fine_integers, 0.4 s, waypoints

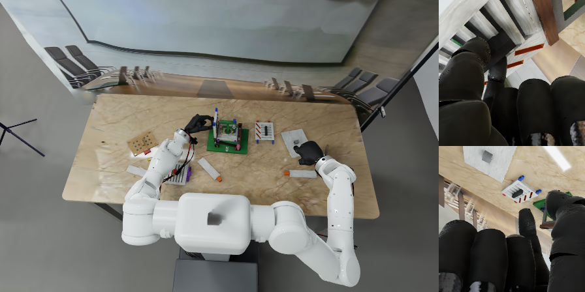R 377 -363 212, 9 45 -89, -97 -16 -18, 24, tips 8 -129 187, 11 -163 188, -3 -130 114, 11 -124 105, 25 -126 96. L 564 42 172, -6 -100 0, 100 -6 0, 10, tips -7 146 196, -10 154 183, -25 138 99, -4 131 97, 12 130 94. Camera -166 -34 1308, 47 3 -88, 5 -100 -1
37723,-36315,21200,-20957,17121,3011,2443,812,-12872,18737,1054,-16295,18797,-336,-13031,11407,1110,-12391,10524,2497,-12648,9644,56373,4186,17243,12575,11804,-12541,1043,-720,14649,19641,-976,15426,18323,-2465,13817,9879,-382,13050,9737,1170,12957,9368

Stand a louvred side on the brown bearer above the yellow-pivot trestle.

37731,-36321,21227,-20962,17125,3016,2707,817,-12873,18735,1068,-16267,18782,-337,-13031,11406,1110,-12392,10523,2490,-12650,9636,56367,4382,16645,12554,11816,-12568,2258,-994,14404,19788,-1094,15691,18478,-2466,13818,9879,-383,13050,9736,1169,12957,9367
